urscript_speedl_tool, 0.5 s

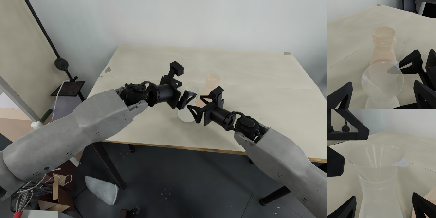R 126 464 450, -63 17 75, 77 0 64, 71. L 81 398 451, 78 33 52, 55 1 -83, 78. Camera 560, -1 74 67, 100 1 0

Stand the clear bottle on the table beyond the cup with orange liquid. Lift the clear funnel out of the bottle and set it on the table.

speedl(in_tool([0.003, -0.004, 0.031, -0.01, -0.01, 0.01]), a=5) # right
rq_move(69) # right
speedl(in_tool([-0.011, 0.004, 0.040, -0.02, 0.01, -0.02]), a=5) # left
rq_move(52) # left
